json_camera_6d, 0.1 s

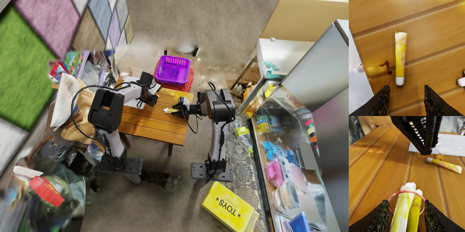R -6 -33 1070, -97 3 24, 8 -88 47, 41. L -129 -87 1074, 19 15 97, 86 46 -24, 40. Camera 949, 2 -46 -89
{"right": {"position": [-0.006, -0.033, 1.070], "rotation": [-0.224, -0.474, -0.852, 0.084, -0.880, 0.468], "gripper": 0.041}, "left": {"position": [-0.129, -0.087, 1.074], "rotation": [0.480, -0.876, 0.043, 0.857, 0.458, -0.238], "gripper": 0.040}}

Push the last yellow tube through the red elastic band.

{"right": {"position": [-0.006, -0.033, 1.070], "rotation": [-0.224, -0.474, -0.851, 0.084, -0.880, 0.468], "gripper": 0.034}, "left": {"position": [-0.135, -0.091, 1.084], "rotation": [0.455, -0.890, 0.031, 0.874, 0.440, -0.206], "gripper": 0.040}}
